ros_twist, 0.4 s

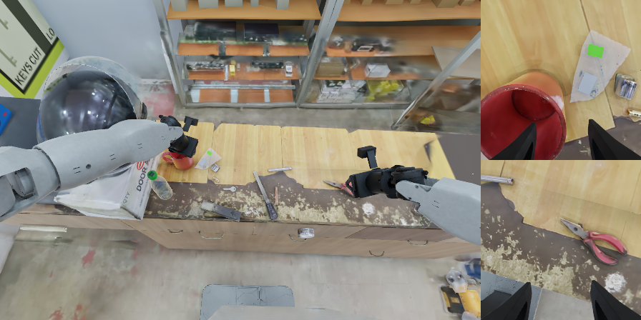R 468 -306 205, 41 11 -90, 26 -97 0, 50. L 623 259 112, 23 -9 -97, -34 -94 1, 44. Base. Head 0 62. Camera 162 62 892, 48 0 -88, 2 -100 1

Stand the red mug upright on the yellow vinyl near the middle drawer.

right_twist: {linear: {x: 0.000, y: 0.000, z: 0.000}, angular: {x: 0.00, y: 0.00, z: 0.00}}
right_gripper: {position: 0.050}
left_twist: {linear: {x: 0.009, y: -0.002, z: -0.029}, angular: {x: -0.01, y: -0.03, z: 0.00}}
left_gripper: {position: 0.043}
cmd_vel: {linear: {x: 0.000, y: 0.000}, angular: {z: 0.000}}
head: {pan: 0.00, tilt: 0.00}
